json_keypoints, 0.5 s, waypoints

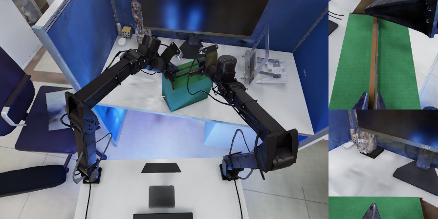R 427 -175 267, 89 37 -27, 39 -92 -1, 0. L 388 -75 253, 31 -75 -59, -92 -38 0, 11. Camera -164 0 858, 50 -2 -86, -3 -100 1
{"right": {"points": [320.7, -219.4, 299.8, 423.3, -165.4, 267.5, 431.1, -183.8, 267.3]}, "left": {"points": [350.8, 15.2, 322.9, 373.3, -80.8, 252.7, 402.2, -68.9, 252.6]}}

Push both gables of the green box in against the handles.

{"right": {"points": [321.0, -219.8, 314.4, 424.6, -165.8, 285.2, 432.3, -184.2, 285.3]}, "left": {"points": [350.8, 15.1, 323.2, 373.8, -80.7, 253.0, 401.9, -69.1, 253.0]}}
